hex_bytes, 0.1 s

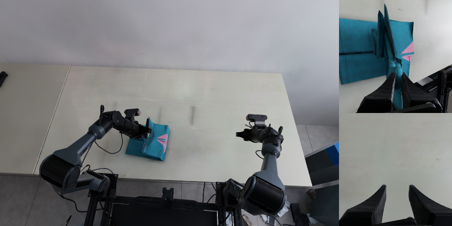R 387 901 361, 2 91 41, 100 1 -6, 37. L -115 889 350, 48 88 3, 87 -46 -18, 12. Camera 1044, 1 88 47, 100 -1 0

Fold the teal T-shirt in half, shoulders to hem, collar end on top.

8008008008008008009DF7EC75A7FE78D8127FCFFF
